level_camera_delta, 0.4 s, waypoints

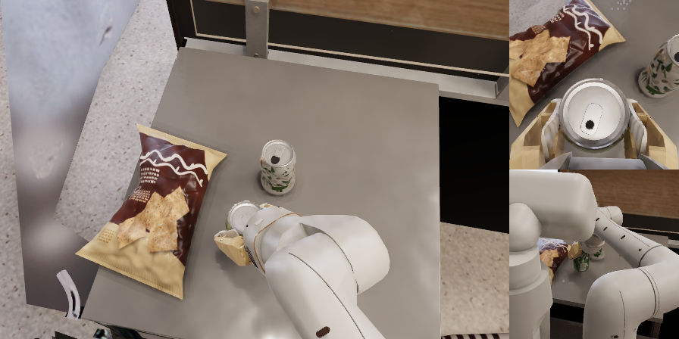R -21 649 242, -37 77 52, 82 0 58, 71. Camera 751, 0 88 47, 100 0 0

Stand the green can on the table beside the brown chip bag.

R495505500501500500473
